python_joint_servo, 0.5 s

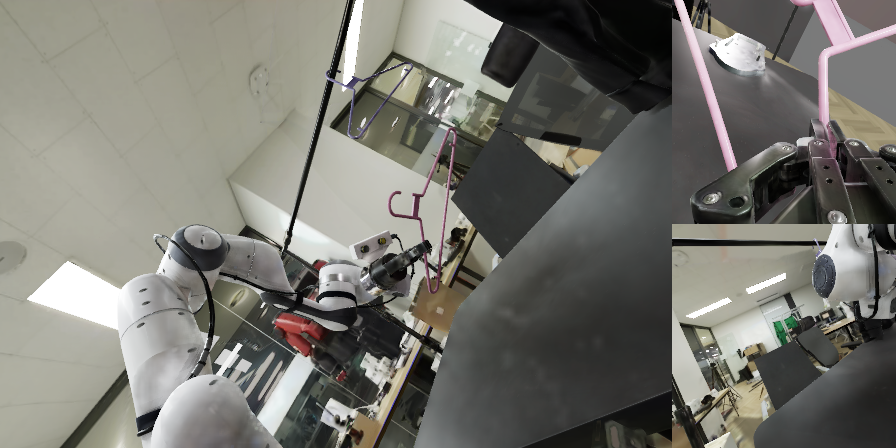R joints 11 29 13 -111 -63 82 -58, 524 -39 281, -8 -96 -27, -92 -4 39, 7. Camera -53 -562 327, 68 71 19, 48 -23 -85
arm.servo_j([0.190, 0.501, 0.229, -1.938, -1.096, 1.427, -1.018])
arm.gripper.move(0.007)

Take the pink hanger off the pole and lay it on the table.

arm.servo_j([0.102, 0.555, 0.205, -1.903, -0.933, 1.579, -0.813])
arm.gripper.move(0.000)
